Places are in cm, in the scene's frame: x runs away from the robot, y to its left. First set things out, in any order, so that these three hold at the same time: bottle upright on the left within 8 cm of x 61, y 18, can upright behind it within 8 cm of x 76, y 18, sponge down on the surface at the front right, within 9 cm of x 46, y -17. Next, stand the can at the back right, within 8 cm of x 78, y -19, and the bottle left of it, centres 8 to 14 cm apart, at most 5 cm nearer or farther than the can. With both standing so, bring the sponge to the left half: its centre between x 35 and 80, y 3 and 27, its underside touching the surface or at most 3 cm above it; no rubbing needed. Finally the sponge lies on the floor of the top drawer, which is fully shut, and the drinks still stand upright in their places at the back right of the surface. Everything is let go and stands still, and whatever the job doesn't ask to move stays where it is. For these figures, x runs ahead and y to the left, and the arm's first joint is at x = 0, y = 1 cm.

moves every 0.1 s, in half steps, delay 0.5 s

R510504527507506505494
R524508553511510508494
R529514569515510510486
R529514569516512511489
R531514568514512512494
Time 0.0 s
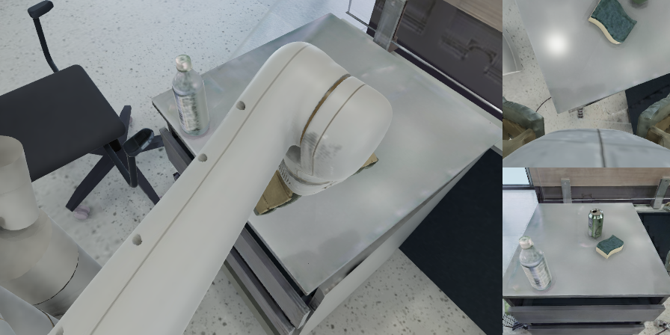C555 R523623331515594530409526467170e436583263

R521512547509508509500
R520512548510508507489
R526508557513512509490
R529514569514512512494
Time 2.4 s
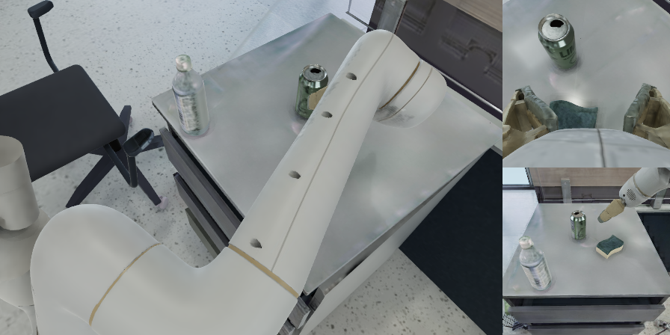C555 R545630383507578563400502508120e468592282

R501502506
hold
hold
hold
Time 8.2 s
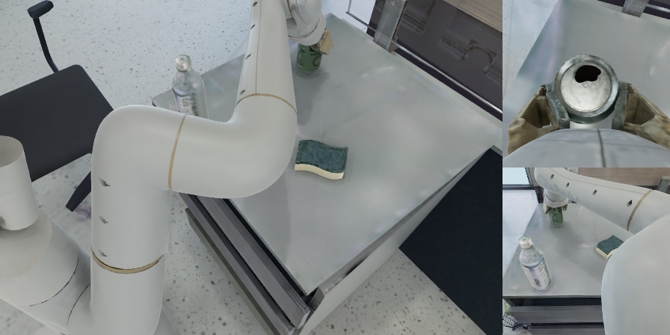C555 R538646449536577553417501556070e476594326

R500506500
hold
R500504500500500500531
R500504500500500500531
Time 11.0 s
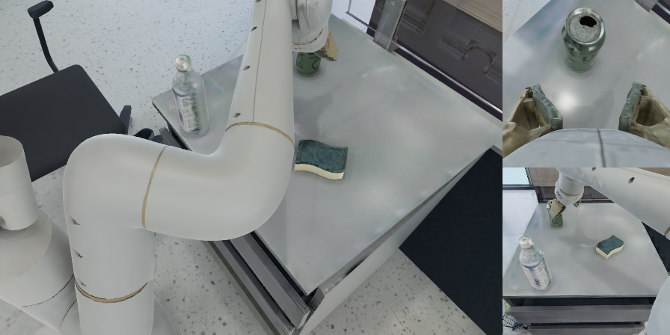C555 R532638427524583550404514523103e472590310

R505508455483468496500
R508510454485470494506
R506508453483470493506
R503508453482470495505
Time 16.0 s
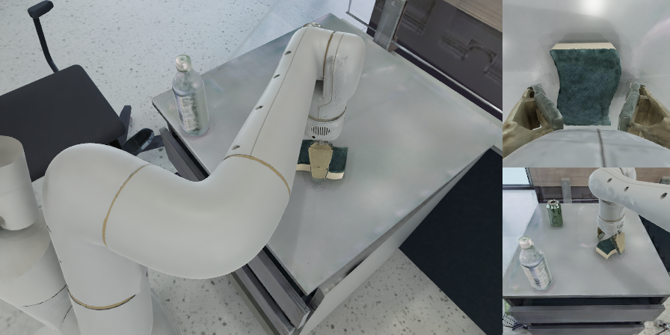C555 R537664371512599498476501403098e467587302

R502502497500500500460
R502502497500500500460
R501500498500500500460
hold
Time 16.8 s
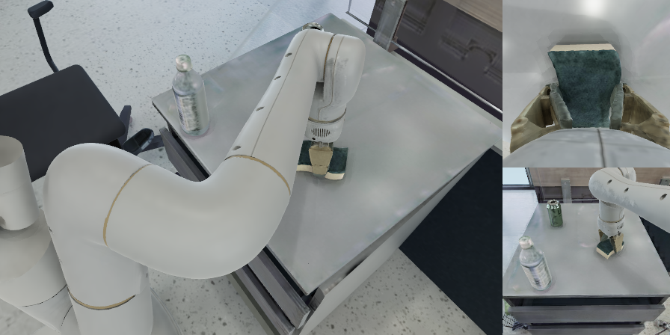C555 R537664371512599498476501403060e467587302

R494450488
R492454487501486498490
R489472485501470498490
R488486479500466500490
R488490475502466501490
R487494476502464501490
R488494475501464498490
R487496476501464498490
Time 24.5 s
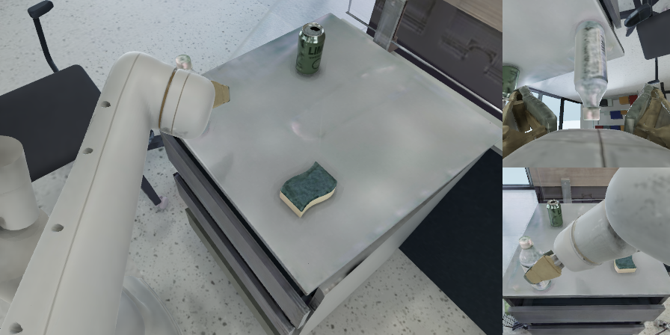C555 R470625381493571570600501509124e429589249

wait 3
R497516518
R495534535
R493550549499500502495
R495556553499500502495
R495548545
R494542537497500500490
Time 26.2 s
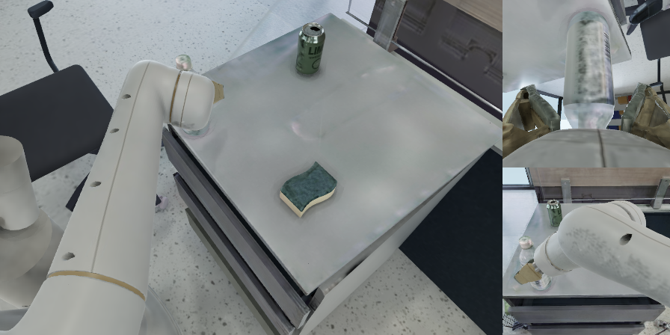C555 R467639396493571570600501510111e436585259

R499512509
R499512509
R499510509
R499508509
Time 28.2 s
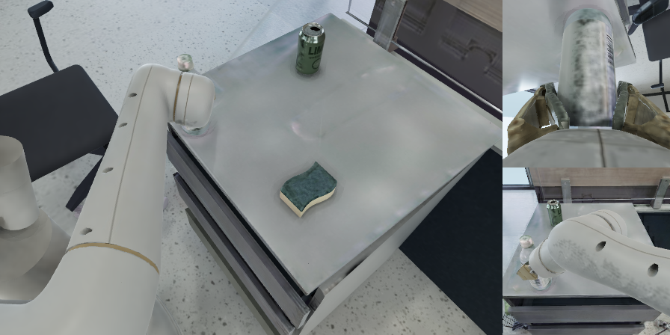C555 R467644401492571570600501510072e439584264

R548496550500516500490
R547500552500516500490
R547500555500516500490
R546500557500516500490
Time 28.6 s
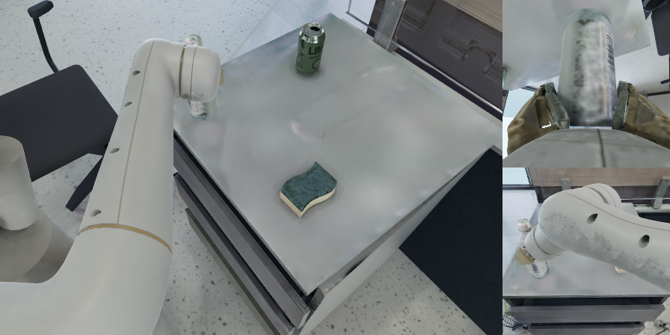C555 R473637407497571570600501503072e443583269

R543500554502514501490
R526500533500508503490
R520510524499506502490
R523516523500506500490
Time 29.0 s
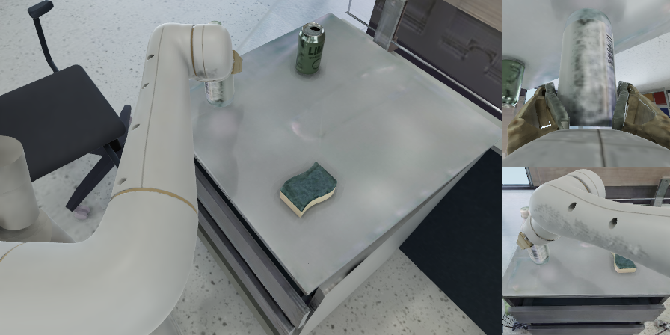C555 R483636417506571570600501491072e449582278

R519518525500506500490
R517514521
R511508515
R507508507
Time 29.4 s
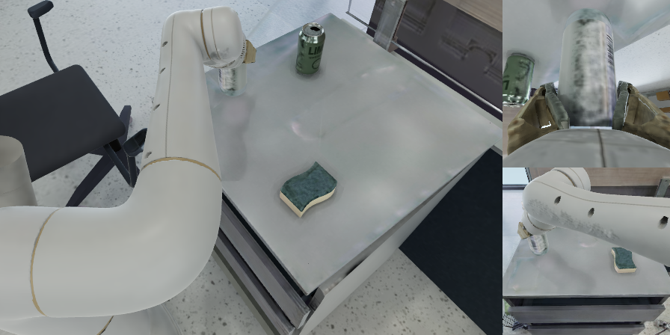C555 R490636425512571569598501482072e454583286

R502508504
R500510503
R500508503
R500508503
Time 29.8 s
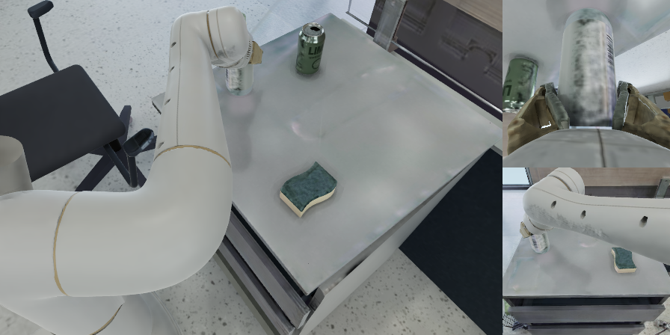C555 R494640429514571569598501479072e457583290

R500508503
R502508501
R502504501
R502502501500502500527
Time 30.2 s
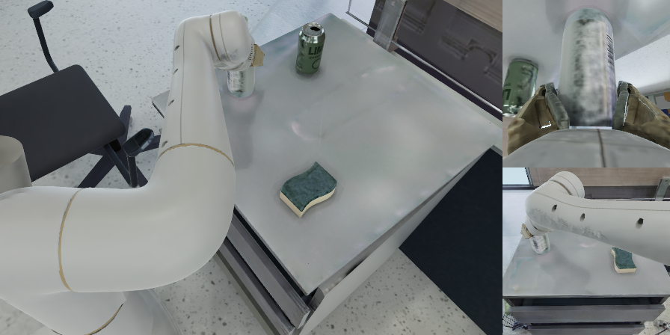C555 R494643429514571569598501479072e457583291

R500502500500502500527
R500502500500500500523
R499498502500500500505
hold
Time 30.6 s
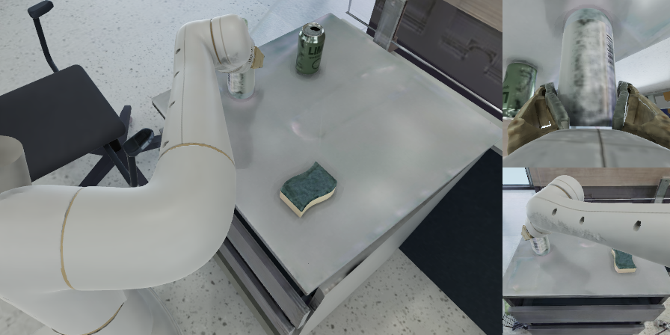C555 R494644430514571569598501479072e458583292

hold
hold
hold
hold
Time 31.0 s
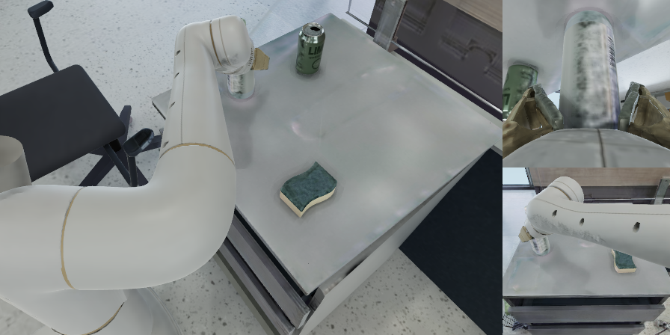C555 R495645430514571569598501478097e457583291

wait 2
R497480481
R492460460
R500432437
R510418424501498498500
R540418423501492498505
R565428428498488499505
R577452454497490500507
R574470478499492502500
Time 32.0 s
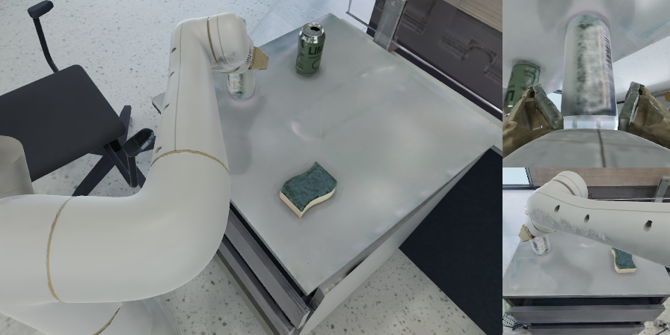C555 R493640425514572568598502479098e455583288

R571482489497490500500
R546492493
R539508518499496502500
R545514537497492500500
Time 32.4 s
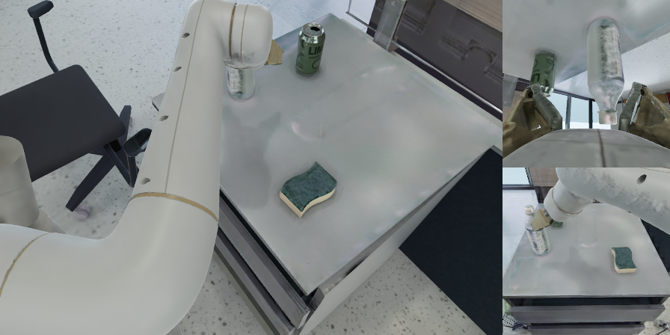C555 R502625411509573568599500486103e451583280

R556522549496490502500
R535518534498494503500
R534522536497494500508
R539518545497490500508
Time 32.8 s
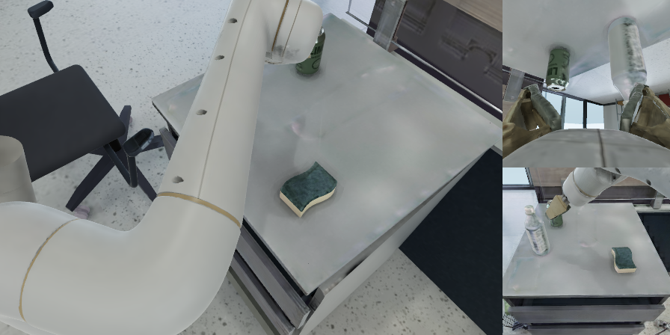C555 R513621409505573568600500492106e456583284

R546528557496490502505
R531524539497494500500
R526522536497494500500
R531516536497492500500
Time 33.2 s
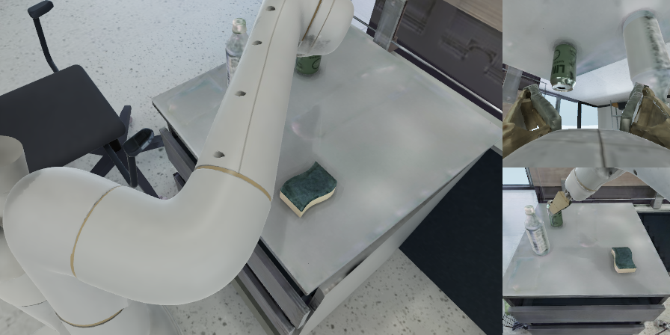C555 R522624416501574567600500498108e463585295

R531522539496492502500
R526520533499494502500
R520516527
R511510512
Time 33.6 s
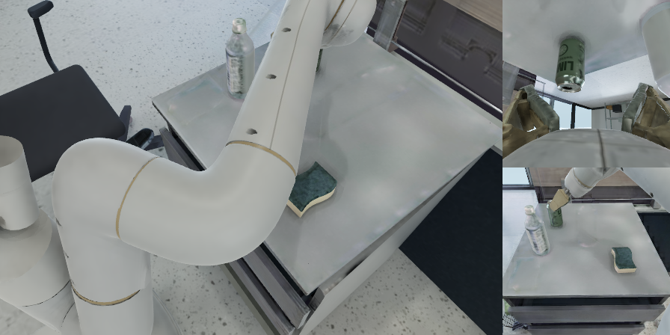C555 R529627424497575566600500504114e470588306

R508508510497498500506e517516514
R509504511497496500506e517518517
R511508512
R511508508
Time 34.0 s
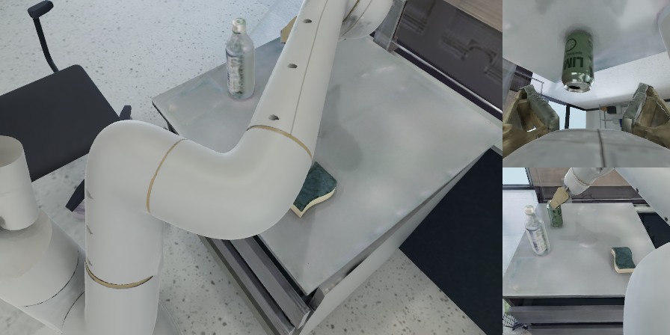C555 R534629431494576565600500509114e475592315

R509506509
R506506509500498500500
R506506509
R506506509500496500500
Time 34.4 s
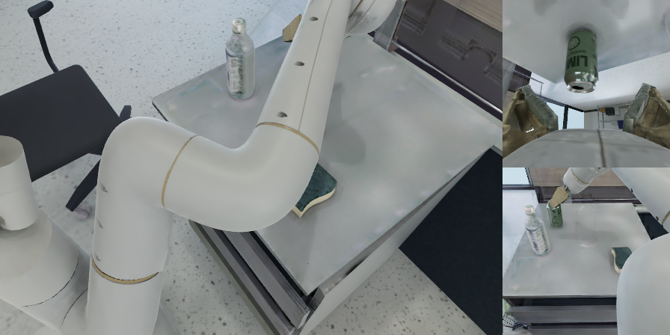C555 R536630433493577564599501510120e478595318

R504504505
R500504503
hold
hold
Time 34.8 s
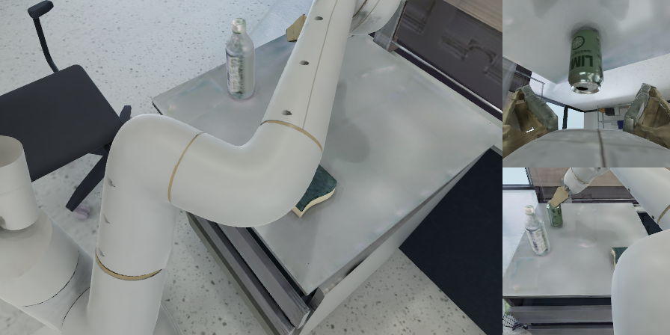C555 R538631435493577564599501511120e479596321

R499524519
R495546538
R491558545499500502489
R492548539499500502489
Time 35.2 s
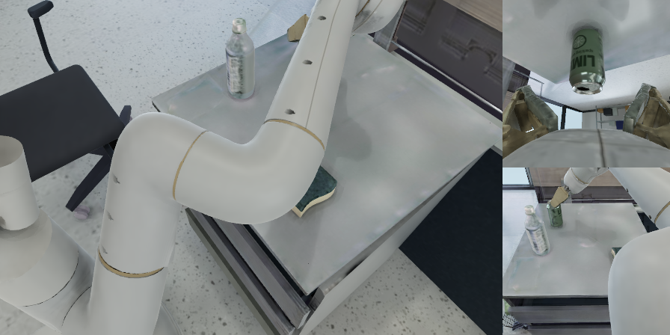C555 R539632436492577564599500512120e480598323

R495538531499500502494
R494532525
R496526519
R496522517500500500490
R497518515500500500490
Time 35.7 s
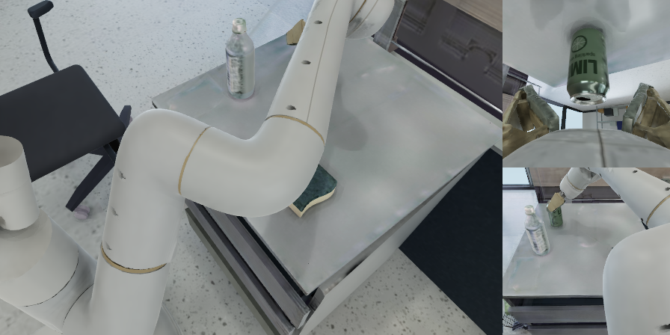C555 R538639442492577564599501512113e481599325

R496516512500500500495
R498512510
R496512509
R496510509
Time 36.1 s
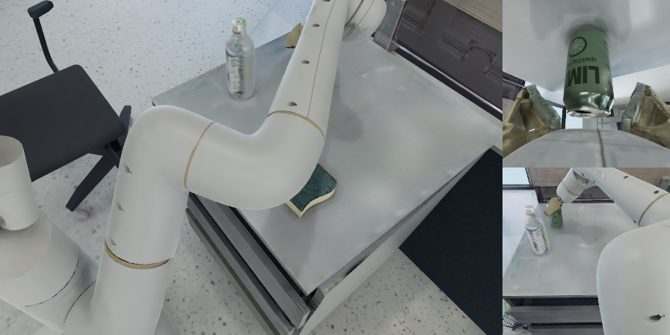C555 R538645446492577564599501512107e482600329

R497512508
R497510508
R498508506
R499504504500498500460
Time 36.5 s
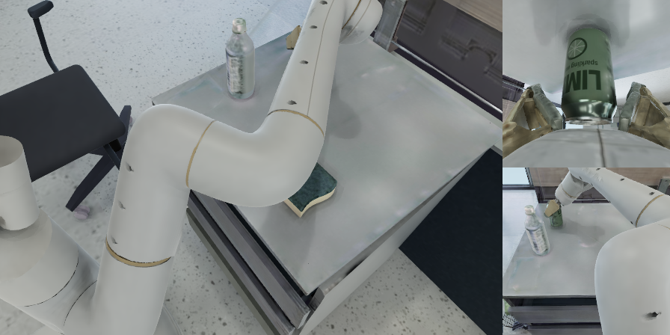C555 R537647448492577564599501511100e483601330

R498502503500498500460
R499502502499500502460
R497502500499500502460
R499502502500500500460
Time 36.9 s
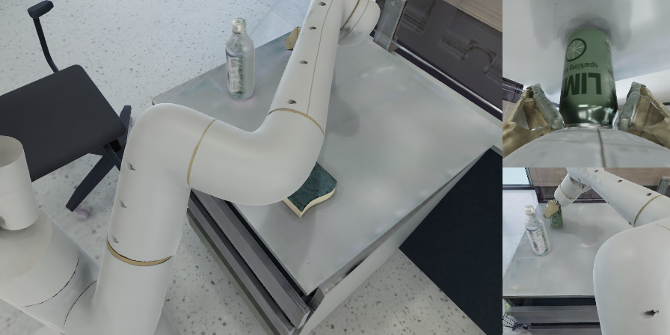C555 R537649449492577564599501511100e483601330

R499502502500500500460
hold
hold
hold
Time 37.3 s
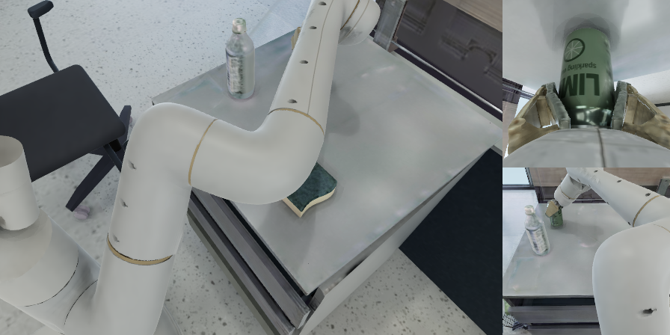C555 R537649450492577563599501512069e483602331

hold
R505474493
R509448487
R529450469503514500490
R543472452503526500490
R542478447501526498490
R543480445501526498490
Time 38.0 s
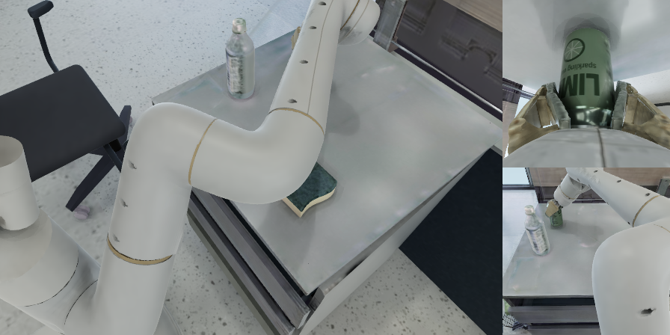C555 R537648450491577563599501512069e483601331

R546488442501528498490
R546488442502526497490
R546486442502526497490
R548488438501528498490
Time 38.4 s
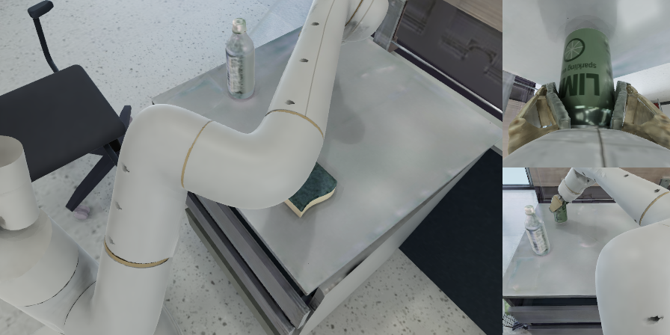C555 R542643444497577563600502501069e481599327

R545488443501526498490
R543488445501526498490
R547490440503528500490
R542490444503524500490e493492468
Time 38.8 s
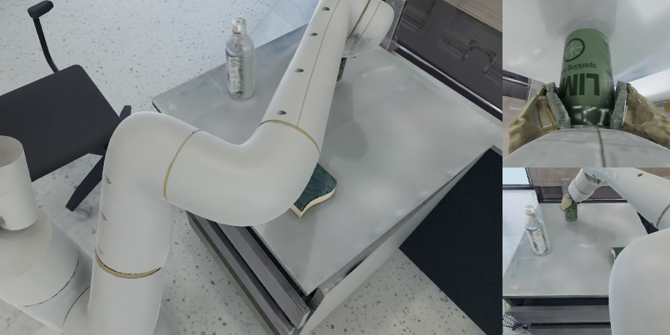C555 R550642433510577563599501483069e478595320

R543490442501524498490
R545490439501528498490
R543490445501526498490
R541488448501526498490
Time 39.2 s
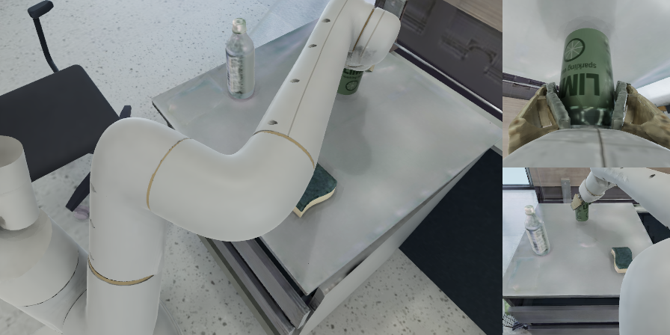C555 R559642422521577560593502464069e475592315

R543490445501528498490
R540490447501524498490
R540490447501524498490
R545492443501528498490
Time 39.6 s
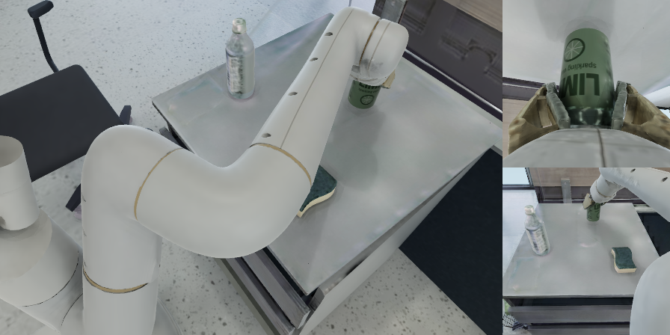C555 R567642411532577555585502448069e473591310

R541490448501524498490
R534502458501518498490
R528510463501516498490
R525514468501514498490
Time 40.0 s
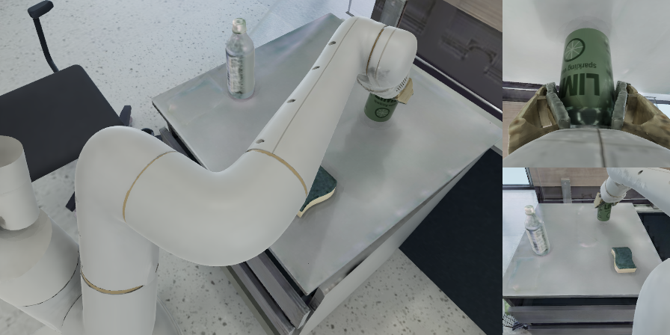C555 R575642400542578547574502433069e472589309

R520510475501510498490
R513506485
R508510489
R507512490
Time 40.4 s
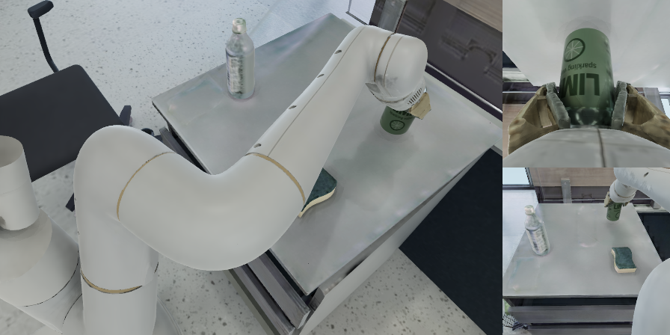C555 R582642391549577541562502422069e471589308

R506512492
R505508496
R505508496
R505508496
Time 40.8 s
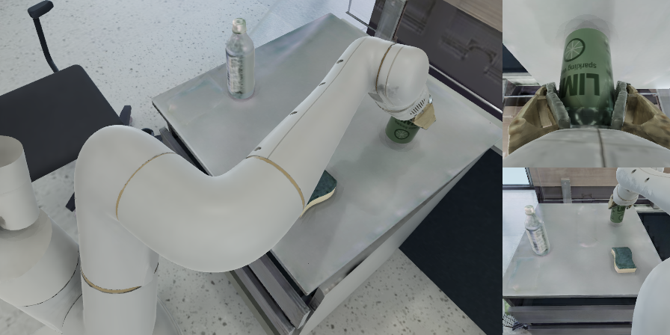C555 R585645388551577538558501419069e471589308

R503508495
R503508495
R503506495500502500532
R501506496499502502532
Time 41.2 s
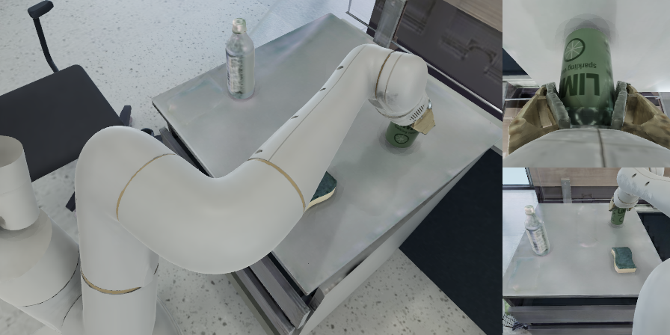C555 R585648387551577538558501419068e471589308

R501504496497500500526e507504493
R503498500500500500507e506504492
R505496496
R503496495
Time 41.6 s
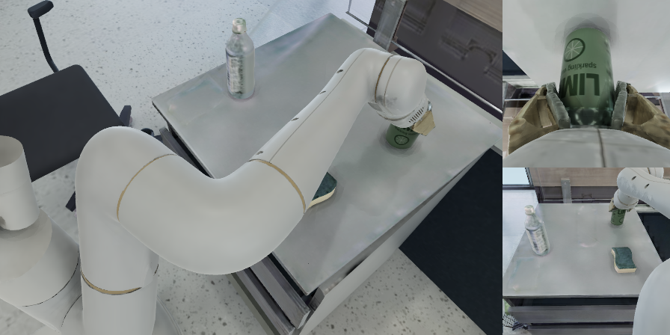C555 R586649387552576538558502418071e471589308

hold
hold
hold
hold
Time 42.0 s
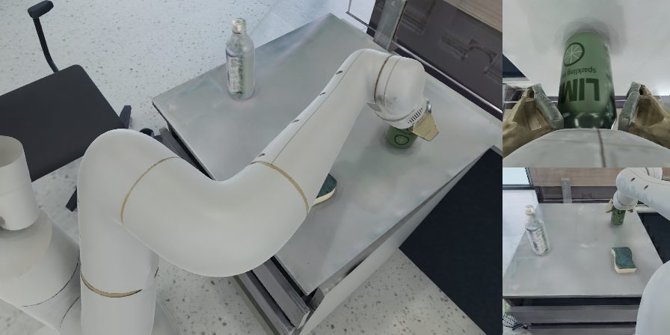C555 R586650387551577537558501418099e472590307

hold
hold
hold
R485478490
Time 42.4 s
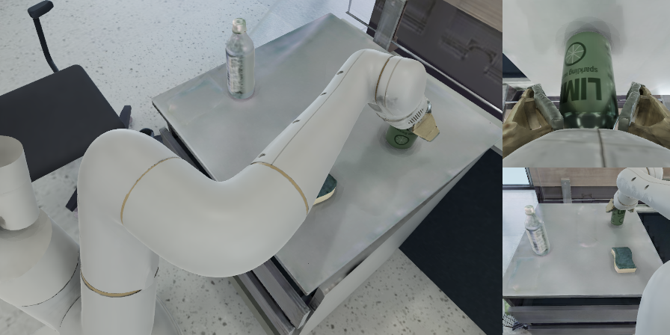C555 R586650387552577538558501418099e472590307

R471456479
R445434474
R422428475501498498500
R418444489503494495500
R423466502506492495500
R423480509505492496500
